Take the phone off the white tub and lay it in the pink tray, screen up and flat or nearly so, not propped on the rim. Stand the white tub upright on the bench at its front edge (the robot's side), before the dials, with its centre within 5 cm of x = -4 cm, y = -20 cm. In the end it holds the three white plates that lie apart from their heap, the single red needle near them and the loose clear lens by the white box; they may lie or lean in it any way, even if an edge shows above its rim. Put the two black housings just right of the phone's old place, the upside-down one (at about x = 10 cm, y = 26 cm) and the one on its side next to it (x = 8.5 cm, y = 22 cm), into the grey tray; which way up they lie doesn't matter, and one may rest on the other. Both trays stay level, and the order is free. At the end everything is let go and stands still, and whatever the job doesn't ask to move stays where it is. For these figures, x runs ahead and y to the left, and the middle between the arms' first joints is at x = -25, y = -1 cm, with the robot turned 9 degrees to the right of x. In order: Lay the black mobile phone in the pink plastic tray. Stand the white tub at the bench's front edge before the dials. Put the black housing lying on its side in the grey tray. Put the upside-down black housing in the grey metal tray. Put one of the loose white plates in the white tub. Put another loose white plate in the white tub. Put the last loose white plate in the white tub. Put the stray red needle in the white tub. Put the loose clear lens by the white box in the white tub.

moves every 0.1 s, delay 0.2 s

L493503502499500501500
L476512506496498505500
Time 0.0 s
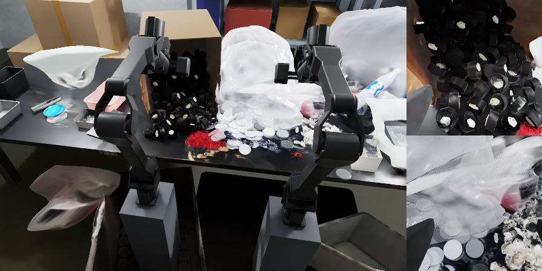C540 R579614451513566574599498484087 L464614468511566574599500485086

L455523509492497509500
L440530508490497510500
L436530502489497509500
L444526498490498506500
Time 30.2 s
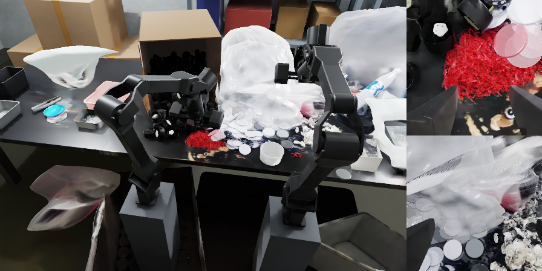C540 R579614451513566574599498484086 L492657442510592537594503467043

L441505512496465500500
L450504507497470501500
L462503503498478501500
L477502501499487500500
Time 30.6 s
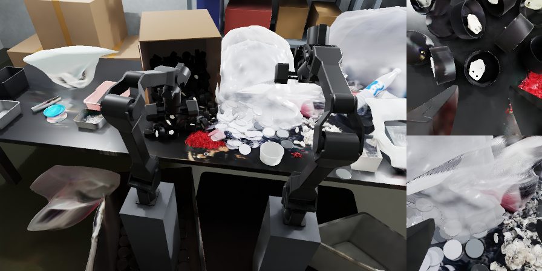C540 R579614451513566574599498484086 L464659451489595530597503526043

L491501500500495500500
hold
hold
hold
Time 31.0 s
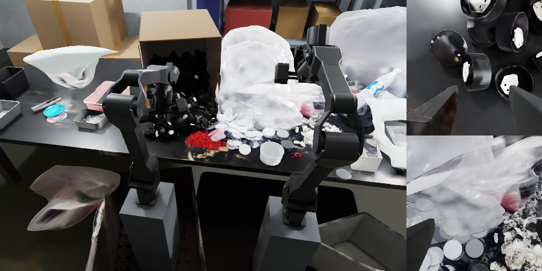C540 R579614451513566574599498484086 L456660451484595527591504541043

hold
L498508503498498503500
L493527508494494509500
L490541510492492515500
L492536507494493513500
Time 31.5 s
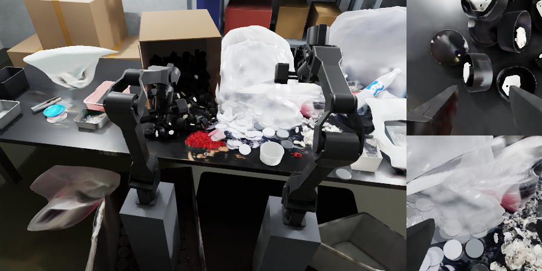C540 R579614451513566574599498484086 L455663452480595524590508542043

L496517503498497507500
L499504501
hold
hold
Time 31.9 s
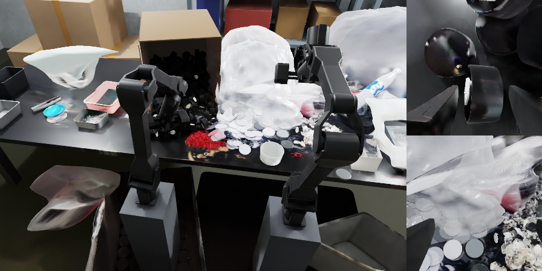C540 R579614451513566574599498484086 L453674454466593516585523548043

hold
L500500500500500500495
L500500500500500500495
L500500500500500500490
L500500500500500500490
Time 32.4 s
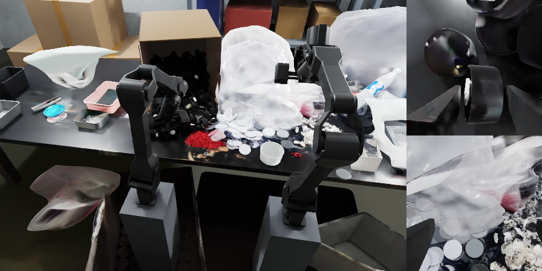C540 R579614451513566574599498484086 L453674454465592516585524548037

L500500500500500500490
L500500500500500500490
L500500500500500500495
L500500500500500500490
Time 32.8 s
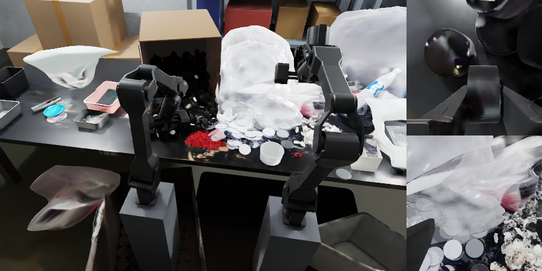C540 R579614451513566574599498484086 L453674454465592516585524548023

L500500500500500500495
L500500500500500500495
L500500500500500500495
L500500500500500500505
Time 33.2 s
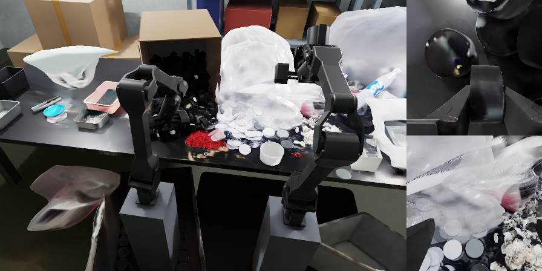C540 R579614451513566574599498484086 L453674454465592516585524548020

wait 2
L499499499500501499500
L498495497499503498500
L497491494499506496500
L496487491500510493500
L495486487500514492500
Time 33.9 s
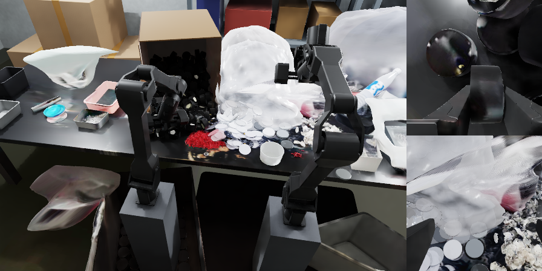C540 R579614451513566574599498484086 L452673453468593517586522545020

L496483485501516492500
L497482484502518492500
L498482483504519492500
L498483482506520493500
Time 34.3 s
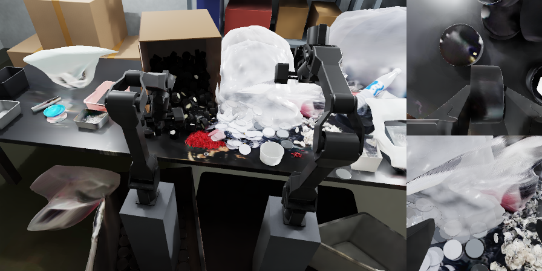C540 R579614451513566574599498484086 L451666448482596522595512528020

L500484483508520495500
L501486484508518496500
L502487486508516497500
L502490488507514498500
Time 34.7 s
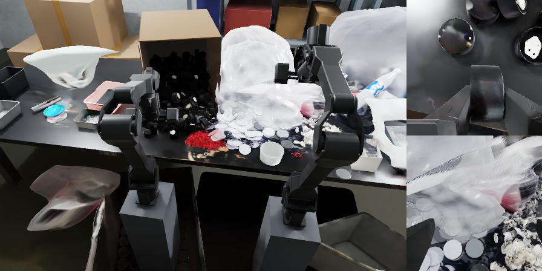C540 R579614451513566574599498484086 L450660442497594533600502502020

L502492492507511499500
L501496495504507500500
L501499498
L501500499
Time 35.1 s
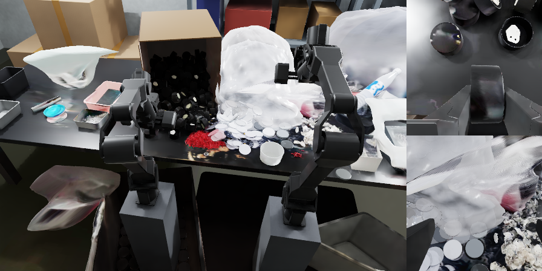C540 R579614451513566574599498484086 L451656438506591541599500484020

hold
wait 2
L499498502
L495495508
L490491516
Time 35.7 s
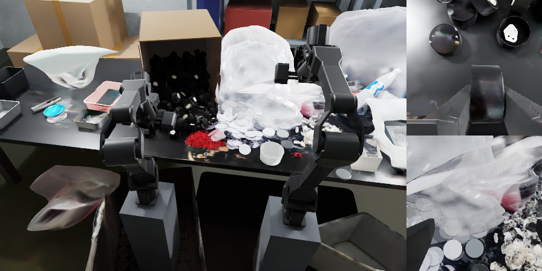C540 R579614451513566574599498484086 L451656438507591542598501483020

L485487523499500501500
L478485531
L471485537
L463487541499501500500
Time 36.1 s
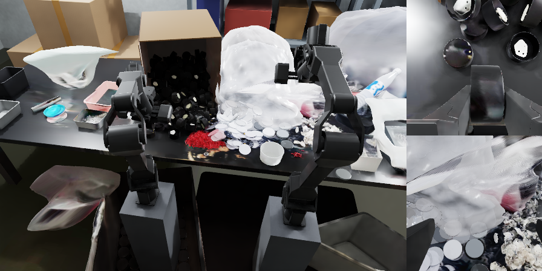C540 R579614451513566574599498484086 L446652445506591541599501483020

L455491543
L449496543
L443501541500501501500
L438506537
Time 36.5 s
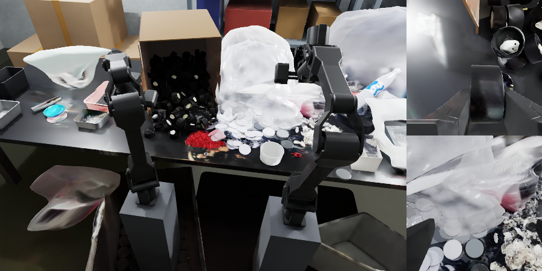C540 R579614451513566574599498484086 L433648459507591540598500483020

L436512531
L436515524501501500500
L440518518
L445518512
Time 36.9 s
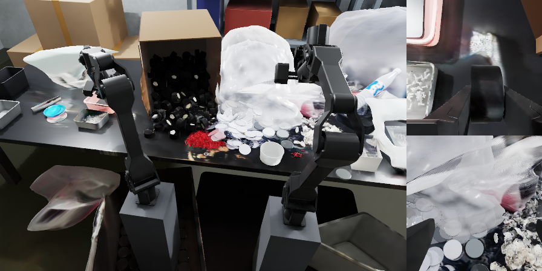C540 R579614451513566574599498484086 L406652475507591540598501482020

L455518507501500500500
L467514503
L480508502
L492503501
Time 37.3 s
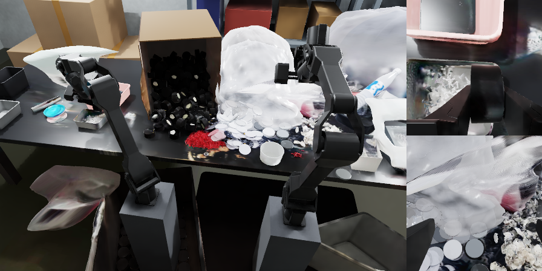C540 R579614451513566574599498484086 L386659478507591541598500482020

hold
hold
hold
hold
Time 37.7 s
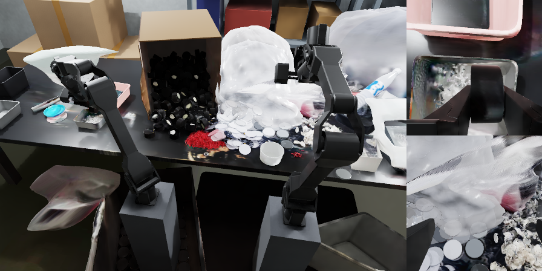C540 R579614451513566574599498484086 L382661479507591541598500482020

L501504498500502501500
L502507497500504501500
L502508496500504500500
L502507497500503500500
L501508497500503500500
L501507498
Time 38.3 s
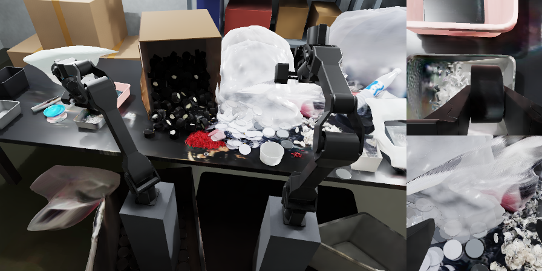C540 R579614451513566574599498484086 L383663478509591541597501478020

L500506499
L500507499
L500506500500501500500
L500506500
